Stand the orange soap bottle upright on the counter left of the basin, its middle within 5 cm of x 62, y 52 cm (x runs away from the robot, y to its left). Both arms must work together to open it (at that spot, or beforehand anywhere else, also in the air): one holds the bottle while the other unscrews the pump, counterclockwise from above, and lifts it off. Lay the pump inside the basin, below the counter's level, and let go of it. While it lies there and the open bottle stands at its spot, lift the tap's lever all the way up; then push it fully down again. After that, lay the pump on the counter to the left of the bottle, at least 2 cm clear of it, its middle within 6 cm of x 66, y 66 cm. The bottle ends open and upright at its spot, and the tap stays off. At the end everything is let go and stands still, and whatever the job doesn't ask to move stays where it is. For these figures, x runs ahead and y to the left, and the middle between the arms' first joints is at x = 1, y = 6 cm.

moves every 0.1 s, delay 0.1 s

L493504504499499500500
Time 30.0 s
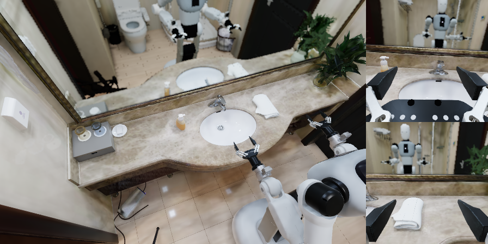C556 R716744435469498595595498531103e746753274 L590742384465495594406506466103e637744225

L485508509497498499500
L477511513496496499500e467514513
L473512515496496500500e459514515
L475514517496497500500
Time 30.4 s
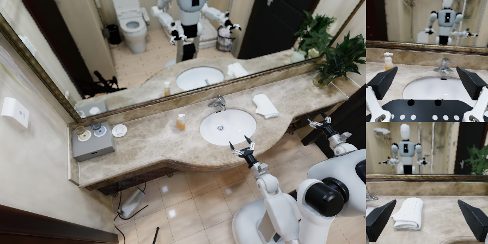C556 R716744435469498595595498531103e746753274 L582747388462501592408505462103e631749230

L472515516496496499500
L471514516495495499500e476515522
L470514516495495499500e473513523
L473513517496496499500
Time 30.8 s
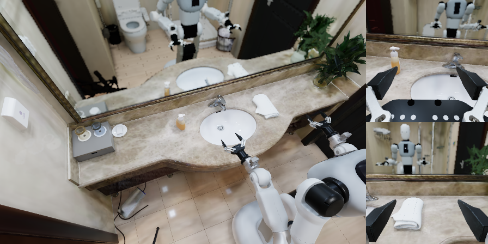C556 R716744435469498595595498531103e746753274 L570753395456508589411504455103e622755239

L472515516496496498500
L471514516496496498500
L470514516496495499500
L470514516495495499500e481509526
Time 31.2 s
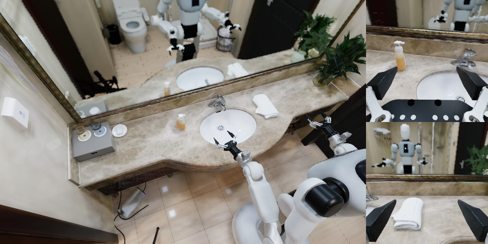C556 R716744435469498595595498531103e746753274 L559759402451514586413504450103e616760249

L471515516495496498500e480507525
L472513517496496498500
L471515516496496498500
L471515516496496498500
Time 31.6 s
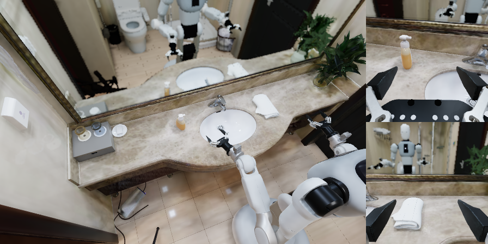C556 R716744435469498595595498531103e746753274 L548764408447521582416503445103e610763260

L470516515495495498500
L470514515496495498500e481501526
L472515516496496498500e479499525
L471516516495496498500
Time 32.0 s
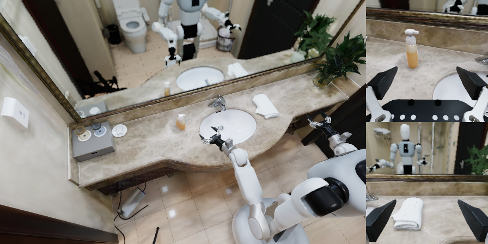C556 R716744435469498595595498531103e746753274 L537771415443528577420502440103e605764271

L471516516495496497500
L471515516496496497500
L472515516496495498500
L474515515496496498500e481493524
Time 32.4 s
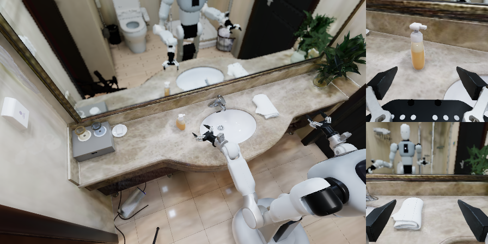C556 R716744435469498595595498531103e746753274 L525776421439534572424501435103e599764282

L479513513497497498500e480492518
L480509508497497499500
L490506505
L491505504499499499500
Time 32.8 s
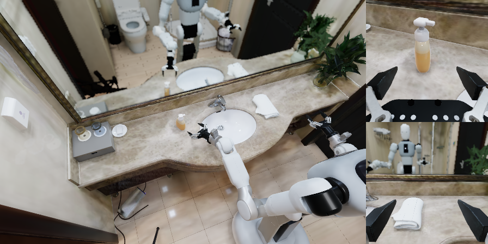C556 R716744435469498595595498531103e746753274 L518780425438538568426501433103e594762289

L491506505498499499500e488494506
L491505505e486493506
L491502504499499500500
L493504503
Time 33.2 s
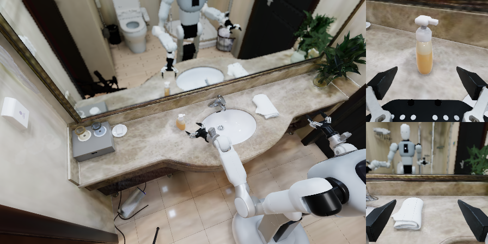C556 R716744435469498595595498531103e746753274 L515782427438540567427500432103e590760292

L494503503499498499500
L494504504e488493504
L495503505e486492503
L494501500
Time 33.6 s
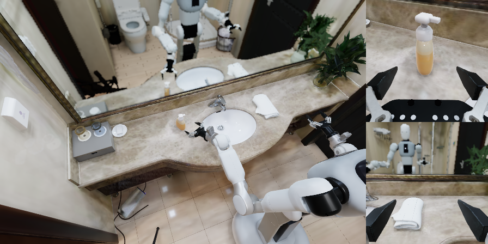C556 R716744435469498595595498531103e746753274 L513783429437541566428500431103e588759293

hold
hold
hold
L493504506
L487508512
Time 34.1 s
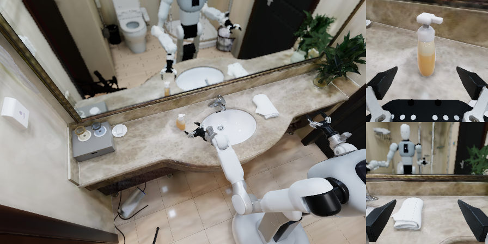C556 R716744435469498595595498531103e746753274 L512784430437541566428500431103e587757295

L482512518
L479515521
L480516520e489488525
L483515516e491489522
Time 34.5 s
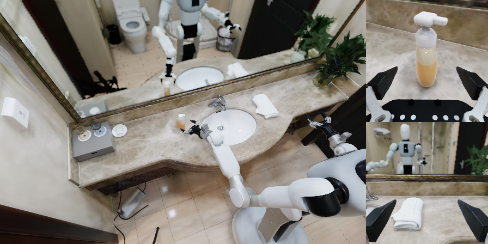C556 R716744435469498595595498531103e746753274 L505789438437541566428501431103e584755303

L485512512
L491507507
L495507507
L495506508
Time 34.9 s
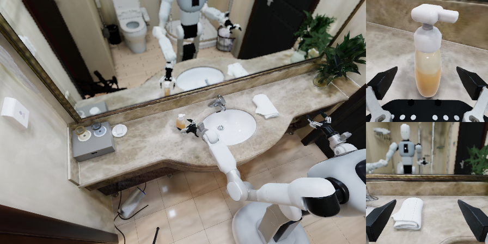C556 R716744435469498595595498531103e746753274 L500792441437541566428500430103e582752309

L495505508
L496505507
L496504506
L497504506
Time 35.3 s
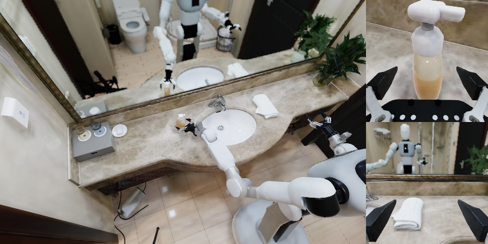C556 R716744435469498595595498531103e746753274 L497793444437541565428500430103e582750312

L497504506
L498504506
L499503504499500500460
L501501502499500499460
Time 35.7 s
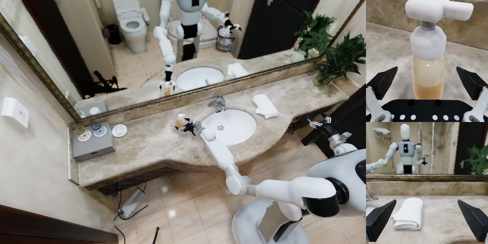C556 R716744435469498595595498531103e746753274 L496795445436541565428500430094e581749315

L502500501500500499460
L501500501501500500460
L500500501501500500460
L501501501500500500460
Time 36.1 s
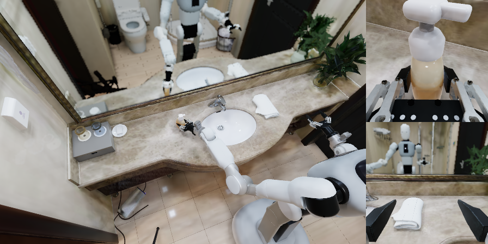C556 R716744435469498595595498531103e746753274 L496794446437541565428500430047e581749315

L501501500500500500460
L501502500500500500460
L501501500500500500460
hold
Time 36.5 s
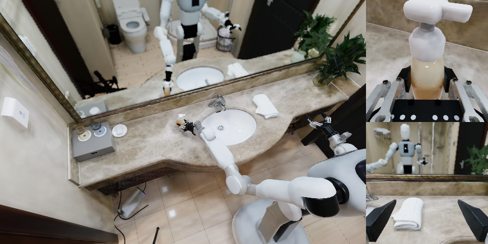C556 R716744435469498595595498531103e747753274 L496794446436541565428500430047e581749315

L501501500
L501502500
L501502500
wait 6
L505487500
L509473500
Re526494502 L517465501500503502490
Re535492503 L521461502501505504490
R496502498 L516473502501504503490
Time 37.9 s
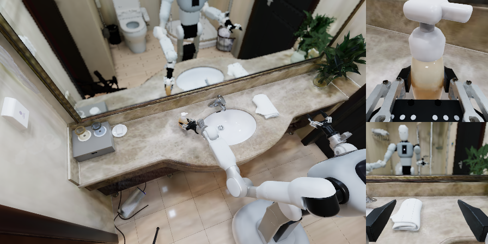C556 R717743435470498595595498530103e751752275 L503787445438543566426498433047e582751311

R497501499 L520483502501505504490
Re526492505 L527489499500507506490
R490501499497497500500e538490510 L535493499500509507490
R477505496494493498500 L535491500500509507490
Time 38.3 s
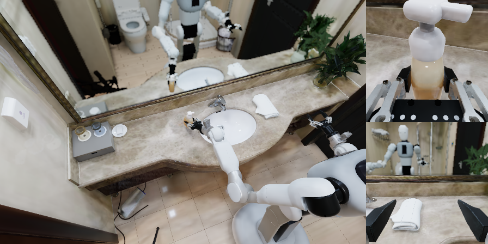C556 R716744435469500595595499531103e760750277 L514785444442540571421492440047e581753304

R468502496492491498495 L535490500501509506490e493499479
R464501496490490498495e527499524 L536490500501509506490e492498480
R462498496490490497493e528501531 L534491499500508507490
R461499496491490496500 L535491501500508507490
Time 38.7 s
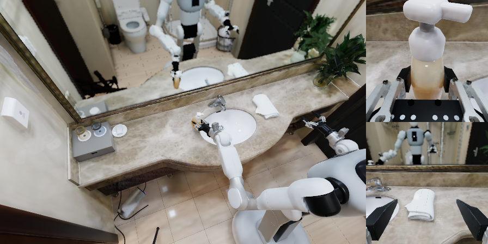C556 R703747433457516589590501543098e770750286 L529785443448537577415485450047e580753295

R461497497491490497495 L535491500501508506490
R461497497491490497500 L535491499501508506490
R461496497492490496495 L535492499501508507490
R461497497492490496500e519503557 L535492500502509507490
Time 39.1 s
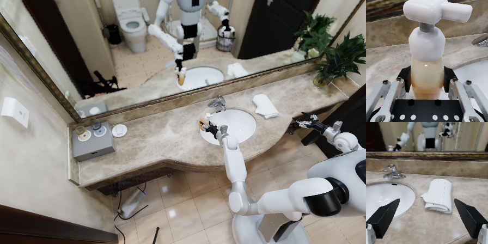C556 R688749431448532579584504554093e777751303 L544785442454533583411477460047e580754290

R461496498492490496494e555474585 L535493500501509506490
R463499498493489493500 L535493499501508506490
R464503497493489491494 L537492500502508506490
R464502499493490492500e523450594 L536493499501508506490
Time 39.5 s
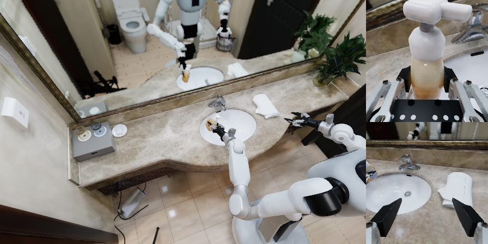C556 R675749430441544567577508563087e789744330 L557785441461530587409471469047e580754286

R465500500494490491495e509450589 L535492499501508506490
R467499502494490491500 L535492499502508506490
R465498502495490492494 L536493499502508506490
R465497504495491492500 L535494499502507506490
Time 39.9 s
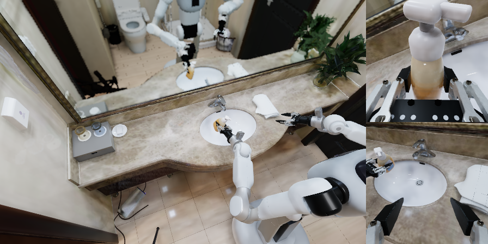C556 R658752427437560550568510573081e790724366 L574786440470527592409463481047e580753283

R465498502495492491494e474449565 L535493500503507506490
R466496505496492491500 L536494499502508506490
R464496503496491491495 L537493499502508506490
R464497504496491491500e459443548 L536493499503507505490
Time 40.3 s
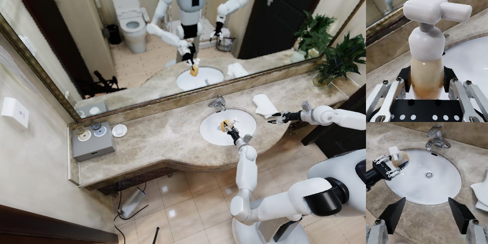C556 R644754426440572535559511580075e779706388 L589785439478523595411455490047e580754282

R467498503497492491494e458443539 L532494499502505504490
R474498505498494492500 L528494500502504503490
R478497504499495494500 L523492501502503502490
R488498503500497496500e480469511 L513493501
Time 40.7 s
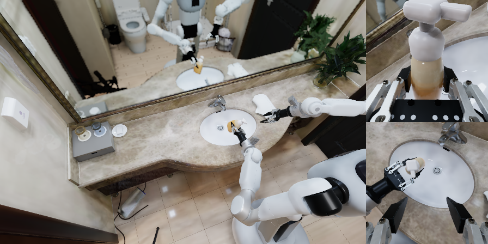C556 R633754425445580525552510585069e765689401 L600786438482521596413451495047e581755282

R490500502499498497500e482473508 L511493501
R490501502499498496500 L510493500
R489500502499498497500 L512493500
R491500500499498498500 L509493501502501501490
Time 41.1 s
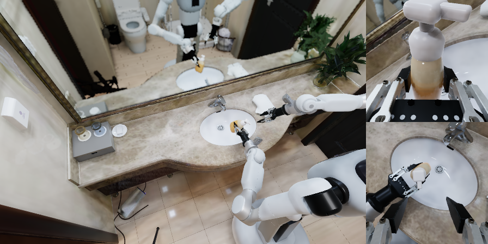C556 R629754425448583522550509586069e758680404 L604786438483521596413451495047e583756283

R493501501499498497500e485476504 L508493502
R493501500499498497500e484473503 L508494501
R493499503 L507494501
R493500502500499498500 L507494501
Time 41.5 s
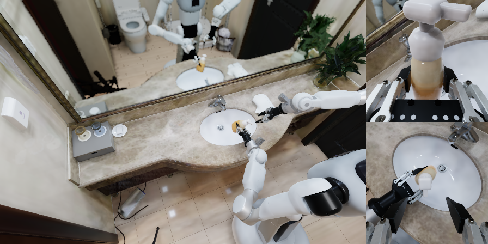C556 R626754425450585519548509587069e752674406 L607786438483520596413450495047e584756283

R496501500e488479500 L505493501
Re493480499 L502493501
R502499504 L500493502
L500493502
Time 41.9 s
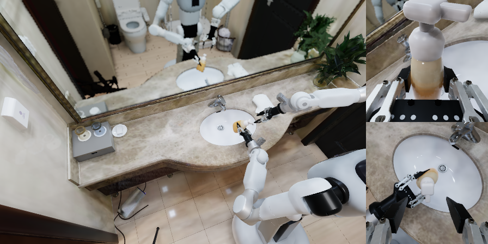C556 R625754425451585518548509587069e749669406 L608786437483520596413451495047e585757283

L500493502
L500493502
L500493502
L500494501
L500496501
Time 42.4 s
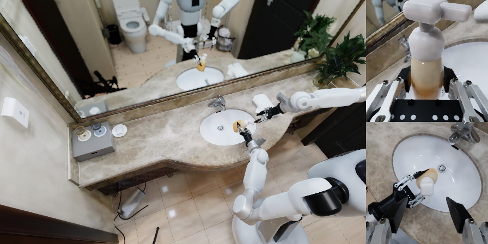C556 R625754425451585518548509587069e749669406 L609784438483519597413451495047e585757283

L499498500
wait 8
R496507501
R491515503
R489522503e480496503
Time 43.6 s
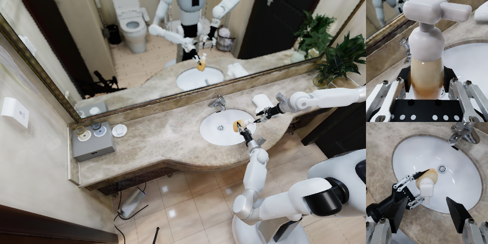C556 R623757426451585519548508587069e747669406 L608784438483519597413450495047e584757283

R489523503e478491502
R492519505
R496510504
R497509502e487488499
